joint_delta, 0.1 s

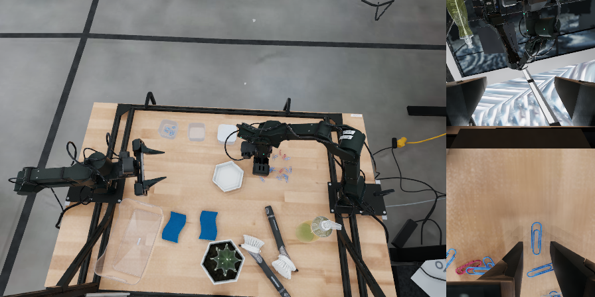R joints -24 117 73 -47 0 -20, 148 -134 18, -1 0 -100, 100 -7 -1, 21. L joints 7 0 1 1 -3 10, 37 219 202, 17 -99 3, 97 17 17, 80. Camera -253 18 1052, 39 0 -92, 5 -100 2

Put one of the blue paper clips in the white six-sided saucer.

R501509491518502501499
